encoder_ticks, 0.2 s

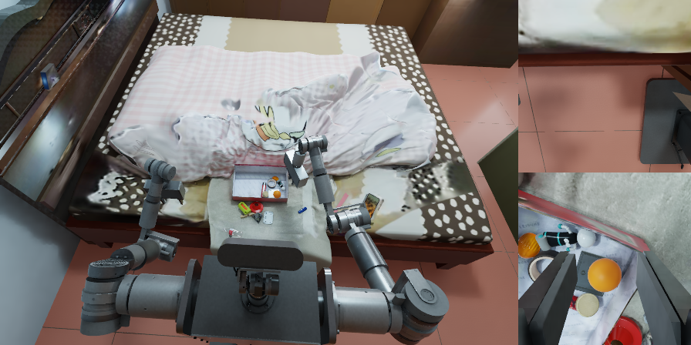R joints 161 -102 -100 -43 6 109 82, 601 -133 151, 9 2 -100, -90 -42 -9, 28. L joints -117 -87 104 -110 -13 133 -20, 460 423 124, 1 -2 -100, 0 -100 2, 80. Camera -112 5 1263, 56 2 -83, 6 -100 2
3882,893,915,1563,2111,3284,2978,28,721,1058,3233,801,1900,3562,1816,80

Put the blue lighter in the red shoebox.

3880,893,916,1561,2111,3284,2977,27,721,1058,3233,801,1900,3562,1816,80
